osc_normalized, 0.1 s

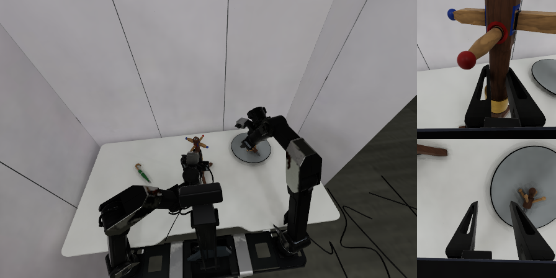R 388 -217 175, 42 28 -86, 64 -76 6, 44. L 341 8 207, 99 -17 -1, -17 -99 2, 21. Camera -122 -13 809, 66 -4 -75, -10 -99 -3

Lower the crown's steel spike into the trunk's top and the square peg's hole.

[0.034, -0.050, -0.065, -0.017, 0.029, -0.020, 0.09, 0.000, 0.000, 0.000, 0.000, 0.000, 0.000, 1.00]
